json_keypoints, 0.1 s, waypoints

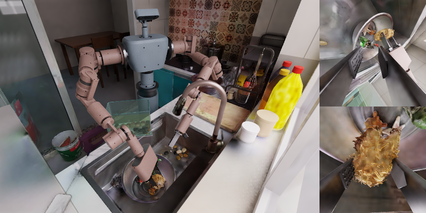R 676 -253 -77, 37 29 -88, -70 71 -6, 57. L 561 -105 3, 26 -72 -65, 66 -36 66, 30. Camera 1101 -463 706, -73 38 -56, 46 89 0
{"right": {"points": [631.7, -287.5, 28.5, 703.4, -279.9, -74.9, 649.2, -225.2, -79.6]}, "left": {"points": [530.5, -19.5, 81.3, 577.5, -114.4, 19.6, 544.7, -96.5, -13.0]}}

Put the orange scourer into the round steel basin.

{"right": {"points": [612.3, -256.8, -8.0, 684.0, -241.2, -109.5, 634.0, -189.7, -111.5]}, "left": {"points": [529.5, -20.4, 80.6, 578.0, -115.0, 19.6, 545.2, -97.4, -13.5]}}
